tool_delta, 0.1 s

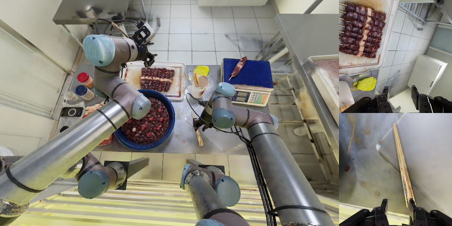R 174 715 118, -18 90 -40, 98 19 -2, 44. L -88 444 459, 37 64 67, -23 -64 74, 44. Camera 812, -2 95 30, 100 2 0

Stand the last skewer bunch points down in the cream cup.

R479518546476511485501 L500500500500500500499
